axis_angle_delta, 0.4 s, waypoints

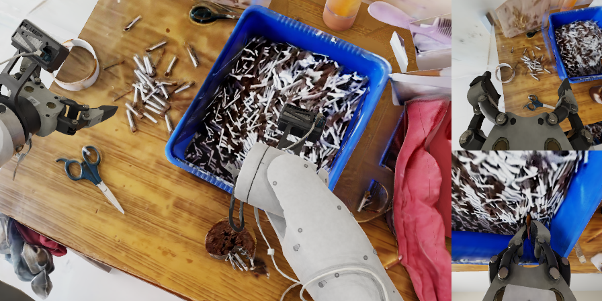R 476 -110 35, 25 -3 -97, 6 -100 5, 6. L 456 230 175, 81 -14 -57, -18 -98 -1, 121. Camera 208 -123 1008, 28 13 -95, 43 -90 0

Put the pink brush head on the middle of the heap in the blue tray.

right position: 0.7 -0.1 2.8; gripper: 0.0
